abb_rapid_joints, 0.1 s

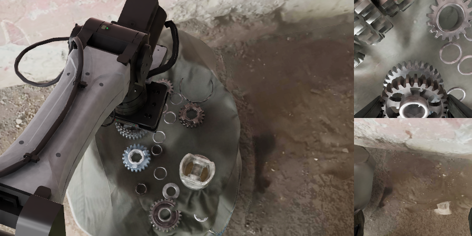R joints -12 77 98 -83 -6 -11, 280 -353 304, 49 0 -87, 1 -100 1, 98. L joints -38 126 101 -64 0 -2, 339 50 36, 1 -1 -100, -58 -81 0, 57. Camera 92 60 764, 29 -10 -95, -33 -95 0
T_ROB_R: MoveAbsJ [-12.0,76.7,98.2,-82.5,-5.9,-11.1], vmax, fine, tool0;
T_ROB_R: g_MoveTo 98.1;
T_ROB_L: MoveAbsJ [-37.7,126.2,101.4,-64.4,-0.3,-1.9], vmax, fine, tool0;
T_ROB_L: g_MoveTo 57.3;

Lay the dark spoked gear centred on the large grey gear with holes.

T_ROB_R: g_MoveTo 98.2;
T_ROB_L: MoveAbsJ [-37.8,127.3,102.7,-65.2,-0.2,-2.1], vmax, fine, tool0;
T_ROB_L: g_MoveTo 46.2;
